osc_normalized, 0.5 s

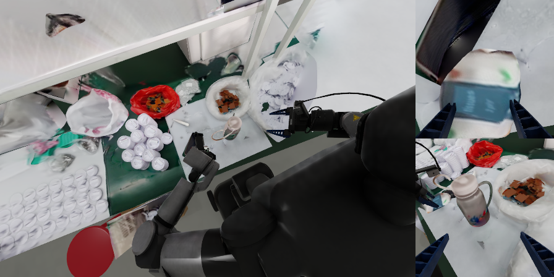R 244 -146 178, 51 69 -52, 67 -70 -25, 101. L 245 222 44, 18 -4 -98, -23 -97 0, 67. Camera 168 230 839, 21 -10 -97, -44 -90 0

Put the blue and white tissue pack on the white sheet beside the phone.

[0.000, 0.000, 0.000, 0.000, 0.000, 0.000, -1.00, -0.088, -0.014, -0.149, 0.002, 0.000, 0.006, -1.00]
